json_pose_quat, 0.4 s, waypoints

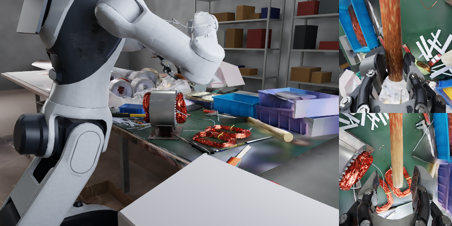R 436 -122 258, 36 50 -79, 93 -19 31, 59. L 476 48 234, 47 -37 -80, -81 18 -55, 29. Camera -448 -1048 396, 60 76 -24, 79 -62 0
{"right": {"position": [0.436, -0.122, 0.258], "rotation": [0.068, -0.702, -0.634, -0.317], "gripper": 0.059}, "left": {"position": [0.476, 0.048, 0.234], "rotation": [0.083, -0.565, 0.763, -0.302], "gripper": 0.029}}

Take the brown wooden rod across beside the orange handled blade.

{"right": {"position": [0.451, -0.104, 0.235], "rotation": [0.067, -0.698, -0.642, -0.310], "gripper": 0.046}, "left": {"rotation": [0.083, -0.565, 0.763, -0.303], "gripper": 0.000}}
